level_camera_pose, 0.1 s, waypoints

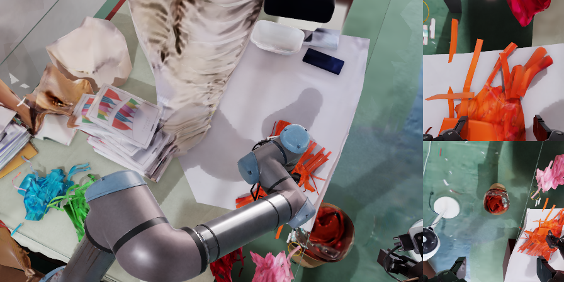R 406 830 171, 17 87 47, -95 1 31, 88. L 194 1197 493, -7 100 2, -93 -7 36, 83. Camera 1255, 0 88 47, 100 0 0
R602707293517587547405501531088 L548799373493600502407493536083

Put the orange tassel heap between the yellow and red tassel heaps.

L548801373493600502407493536083
